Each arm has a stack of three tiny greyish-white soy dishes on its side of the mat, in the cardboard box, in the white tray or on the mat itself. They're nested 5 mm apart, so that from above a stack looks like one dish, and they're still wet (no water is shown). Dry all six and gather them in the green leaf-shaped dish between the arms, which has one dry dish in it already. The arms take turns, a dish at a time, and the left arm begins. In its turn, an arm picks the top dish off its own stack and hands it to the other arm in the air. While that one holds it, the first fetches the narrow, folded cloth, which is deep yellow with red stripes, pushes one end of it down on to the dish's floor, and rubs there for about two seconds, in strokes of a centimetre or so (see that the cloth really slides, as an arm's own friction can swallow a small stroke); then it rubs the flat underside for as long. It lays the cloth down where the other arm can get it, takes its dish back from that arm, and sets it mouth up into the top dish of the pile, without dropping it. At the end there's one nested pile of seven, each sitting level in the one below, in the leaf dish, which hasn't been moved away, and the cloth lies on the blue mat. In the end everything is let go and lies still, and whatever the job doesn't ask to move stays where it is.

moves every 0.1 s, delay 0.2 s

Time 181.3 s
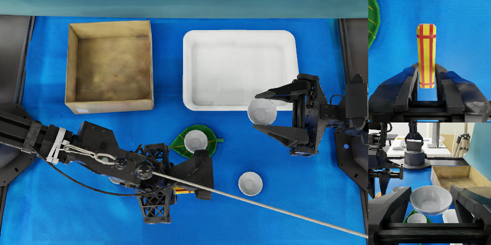C574 R534644300400500506506497600053 L491681270519598490499490400021

R500503501 L502516494502499507490
R500503501 L503507496501499503490
R501504501 L503504496501499502490
R500502501 L504503496501499502490
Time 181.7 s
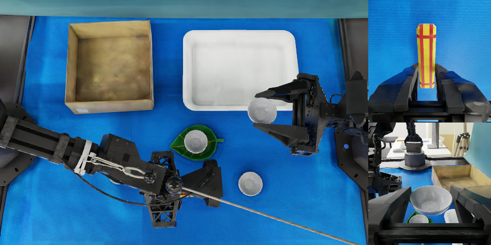C574 R534644300400500507507499600053 L491689269507600493500493400021

R500503500 L503504497501499503490
R500502500 L503503496
L504502496500499501490
L503503496501499502490
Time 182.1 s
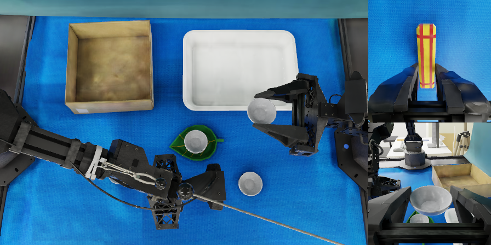C574 R534644300400500507507500600053 L491692268502600495500495400021

L503502497
L503499497
L504497498
L504496497
